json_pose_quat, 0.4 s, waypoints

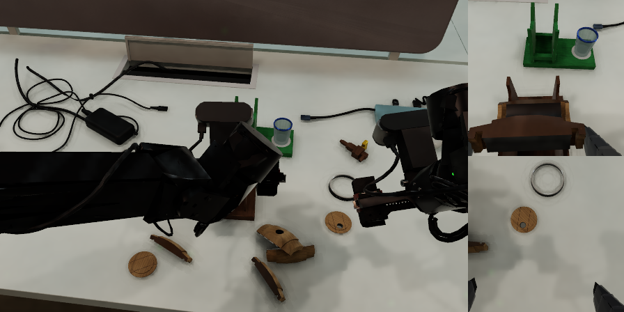R 329 -241 149, 45 13 -88, 27 -96 0, 88. L 397 3 124, 81 1 -59, 3 -100 2, 80. Camera -37 -53 611, 68 7 -73, 11 -99 0
{"right": {"position": [0.329, -0.241, 0.149], "rotation": [0.032, -0.961, -0.133, -0.239], "gripper": 0.088}, "left": {"position": [0.397, 0.003, 0.124], "rotation": [0.003, 0.891, 0.019, 0.453], "gripper": 0.080}}

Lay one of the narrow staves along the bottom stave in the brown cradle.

{"right": {"position": [0.329, -0.241, 0.150], "rotation": [0.032, -0.961, -0.132, -0.240]}, "left": {"position": [0.411, 0.003, 0.125], "rotation": [-0.005, 0.878, 0.021, 0.477], "gripper": 0.068}}
